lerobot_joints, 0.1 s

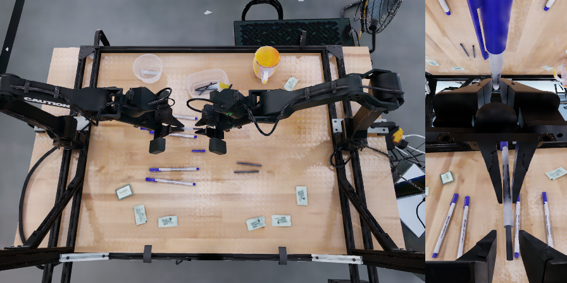R joints 1 100 67 -5 -1 1, -2 31 153, 0 78 -63, 100 0 -1, 19. L joints 1 75 45 -11 1 1, -2 86 153, 0 -76 -65, 100 -1 0, 8. Camera -309 -17 972, 31 1 -95, 1 -100 -1
{"right_j1.pos": 0.8, "right_j2.pos": 100.2, "right_j3.pos": 66.9, "right_j4.pos": -5.3, "right_j5.pos": -0.6, "right_j6.pos": 0.9, "right_grip.pos": 24, "left_j1.pos": 1.4, "left_j2.pos": 74.8, "left_j3.pos": 44.9, "left_j4.pos": -11.4, "left_j5.pos": 0.7, "left_j6.pos": 0.8, "left_grip.pos": 10}

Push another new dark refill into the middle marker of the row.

{"right_j1.pos": 0.9, "right_j2.pos": 99.4, "right_j3.pos": 66.0, "right_j4.pos": -5.1, "right_j5.pos": -0.2, "right_j6.pos": 1.1, "right_grip.pos": 25, "left_j1.pos": 1.4, "left_j2.pos": 74.8, "left_j3.pos": 44.9, "left_j4.pos": -11.4, "left_j5.pos": 0.7, "left_j6.pos": 0.8, "left_grip.pos": 0}
